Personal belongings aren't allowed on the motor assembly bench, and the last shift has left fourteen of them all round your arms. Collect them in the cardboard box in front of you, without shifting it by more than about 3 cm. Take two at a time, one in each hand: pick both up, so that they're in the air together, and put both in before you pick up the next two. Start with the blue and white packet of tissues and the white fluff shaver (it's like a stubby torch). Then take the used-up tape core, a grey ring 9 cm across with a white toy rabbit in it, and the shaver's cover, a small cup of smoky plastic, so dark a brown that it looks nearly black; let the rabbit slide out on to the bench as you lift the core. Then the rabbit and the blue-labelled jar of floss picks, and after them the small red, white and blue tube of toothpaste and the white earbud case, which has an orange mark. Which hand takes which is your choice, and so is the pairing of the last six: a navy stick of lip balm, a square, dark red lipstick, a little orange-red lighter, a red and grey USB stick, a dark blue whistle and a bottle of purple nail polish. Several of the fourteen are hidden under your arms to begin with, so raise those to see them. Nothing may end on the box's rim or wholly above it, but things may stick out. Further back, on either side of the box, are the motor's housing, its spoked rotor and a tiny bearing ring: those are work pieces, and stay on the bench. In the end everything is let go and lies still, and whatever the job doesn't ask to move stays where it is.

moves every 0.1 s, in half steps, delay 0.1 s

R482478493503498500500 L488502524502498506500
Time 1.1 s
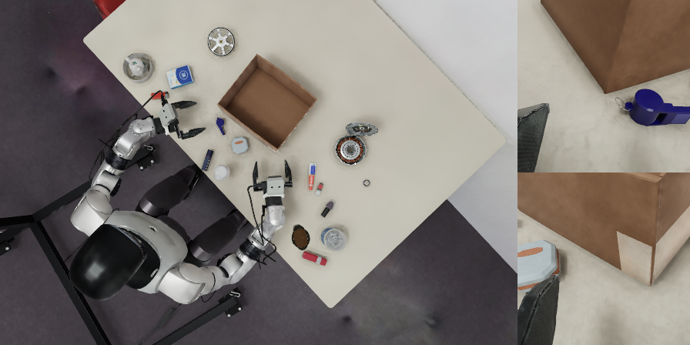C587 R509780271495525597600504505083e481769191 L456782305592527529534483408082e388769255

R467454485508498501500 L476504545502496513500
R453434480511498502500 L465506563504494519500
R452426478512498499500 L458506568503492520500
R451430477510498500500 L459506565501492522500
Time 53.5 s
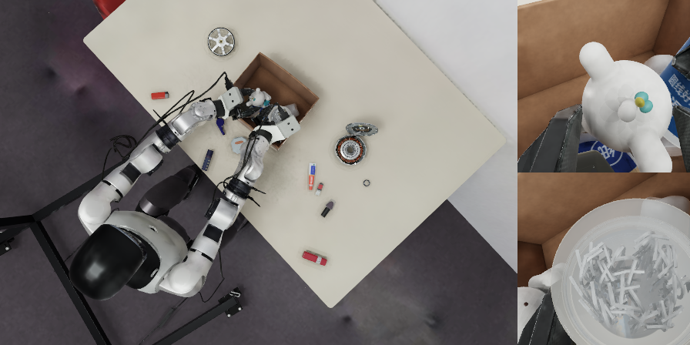C587 R514772305539563568552545428078e477741233 L499770314587539529534495406067e425744270

R498496504 L509504486501506502513
R500496503 L509502486
R498494504 L508504484
R493464510500488493500 L508484474499510506500
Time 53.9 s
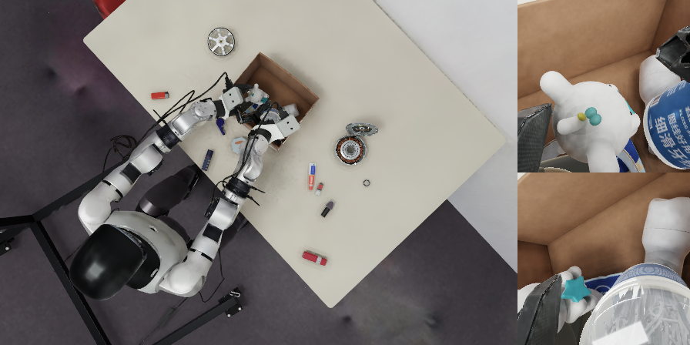C587 R514772305539563567552545428080e477739233 L499770314587539529533494406079e425743270

R486434518499478486500 L507466465497514512500
R499420506496468478500 L500458446496520518500
R513426490495462474500 L497462425494524519500
R535454467494466475494 L494468418495526516500
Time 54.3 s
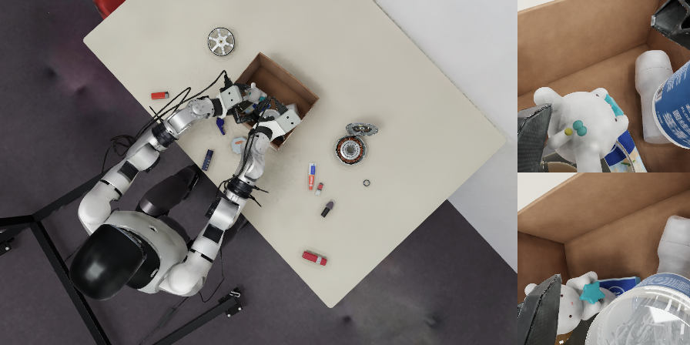C587 R514761306534560573565540436081e480736232 L497764310585547523528496404079e422743272

R549478452491472477494 L484482427496522515500
R557496443490478480500 L476492438497518517500
R539500461490484487500 L487496452498512511500
R535512459492486489493 L483498453498512511500
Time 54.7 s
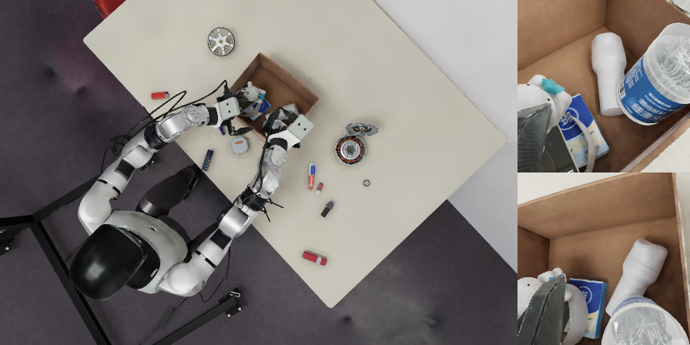C587 R524758298530558575577531445075e486736227 L494761300583554514519496402079e419744274

R538522450489488488493 L476504451497512512500
R551526435489488486495 L469502441495514514500
R534512458492490489500 L478500454497510510500
R528522457490488490492 L476508458497510510500
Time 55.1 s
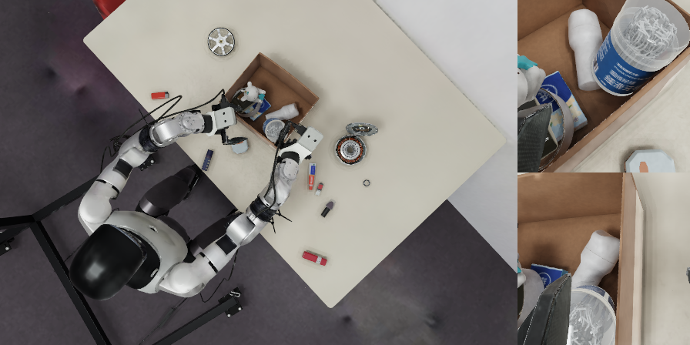C587 R530761289528560574582525449068e491738222 L489761293580560509513496401079e417746274

R529534449490486490493 L474520457498508511500
R541542435488486487500 L467528452498508514500
R526526458492490489500 L477518462498506511500
R520530460492490489500 L486528471498504511500
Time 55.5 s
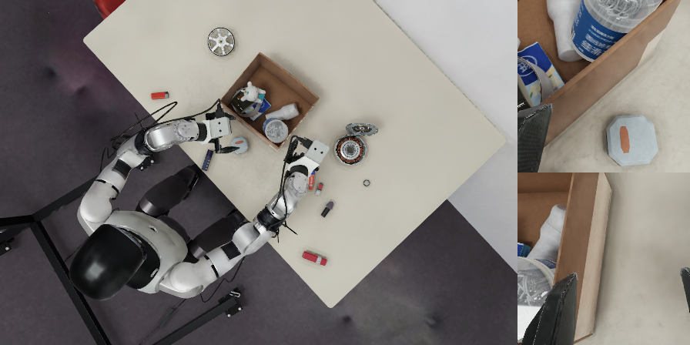C587 R536768280526563573587518454061e494741216 L484765287575566506510497401079e415748273

R519542451490488490500 L489544476498502511500
R526550438488486487500 L487558475498500514500
R519532459490488490500 L491542482498500511500
R515534459489486488500 L500544487500498510500e496510495
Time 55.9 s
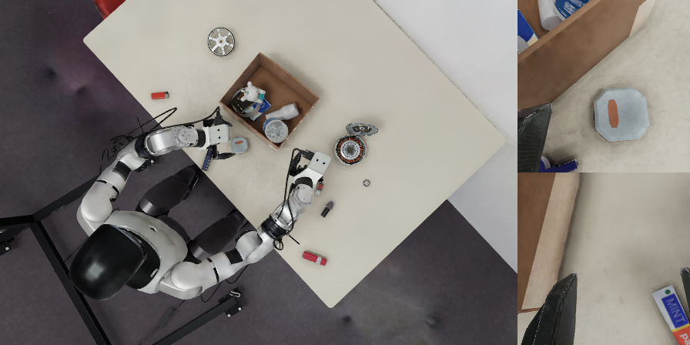C587 R538775272524566571591511459061e496744209 L481772284571571505511497401079e414751272

R515546449488486487500 L504552492500494510500e498510494
R519558434484484485500 L506566488497494512500
R514536458490488487500 L506548491498496507500
R512530466489484486500 L512552493499494508500
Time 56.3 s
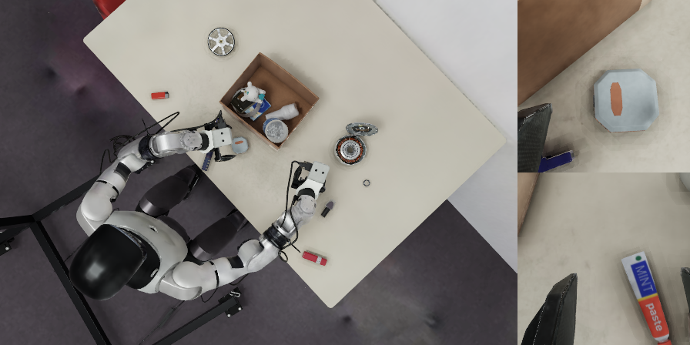C587 R540783264522570568594503467061e496747204 L481780284566575509515498401079e414753271

R511534467488484484500 L516556498500492507500
R513538460485484483500 L517560503502490509500
R510528470489488488500 L511544502502494506500
R511526484494494492500 L512534499
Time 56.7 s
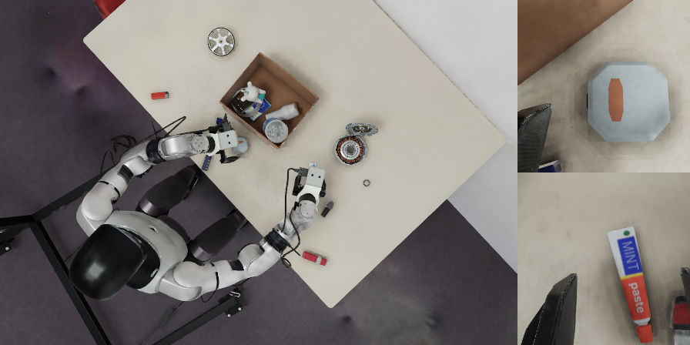C587 R541788260520572567597494477061e496749202 L483788285562577512519499402079e416755269

R511528494496500495500 L510528497
R510530497 L511526494
R510524500496502495500 L510522493
R510522497 L510520493
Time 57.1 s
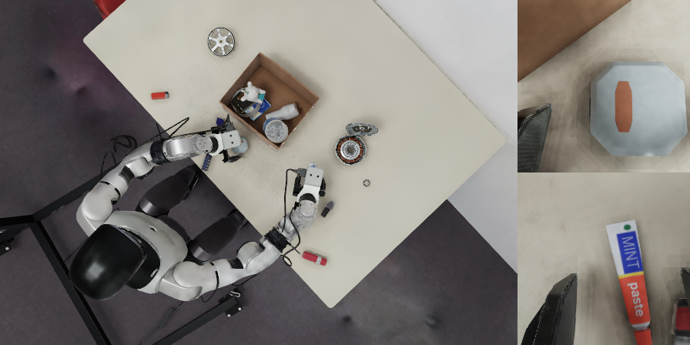C587 R541792261521572567597492478061e496749204 L484792285562577513520500402079e417756268

R509522496 L510518493
R509522496 L510518493
R509522496 L510518493
R508516494 L508514491
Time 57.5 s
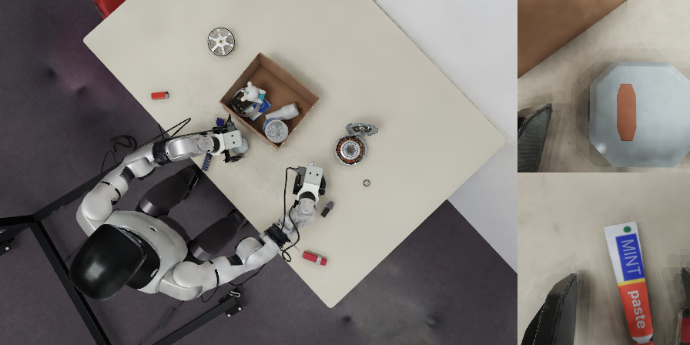C587 R542794262522572566597491478061e495749207 L485795286562578513520500402079e417756268

R507512490 L506508491
R506508491 L506506491
R502506493 L503504490
R502506493 L503504490
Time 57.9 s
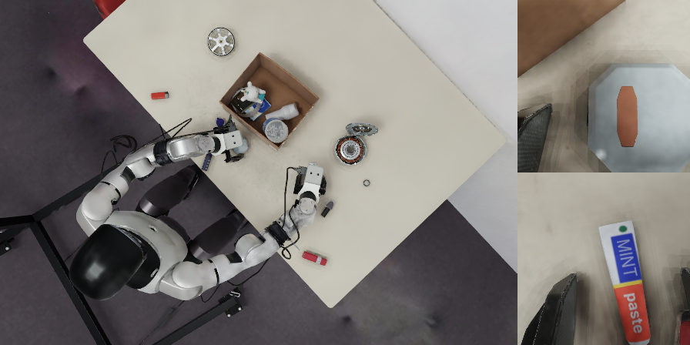C587 R542795262522572566597491478061e495748209 L485795286562577513520500402079e417756267

R502504493 L503504490
R504506489 L504502492
R503506490 L504504492
R503506490 L504504492
R504506489 L504504492
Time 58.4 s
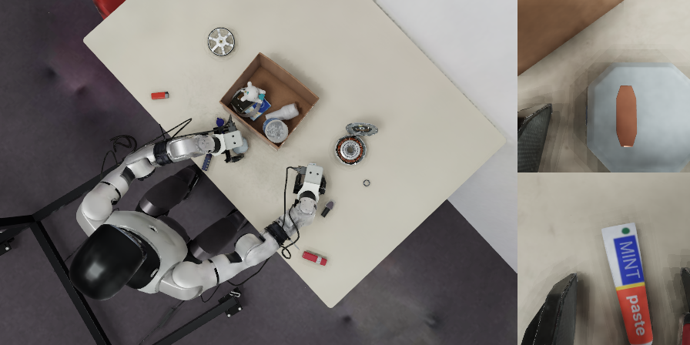C587 R542795262522572566597491478061e495748209 L485795286562577513520500402079e417756267

R504506489 L504502492
R506506488 L504502492
R506504488 L504502492
R506506488 L504502492
R505504486496502498460 L507502485501500502460
R505504484496502498460 L509502481500500500460
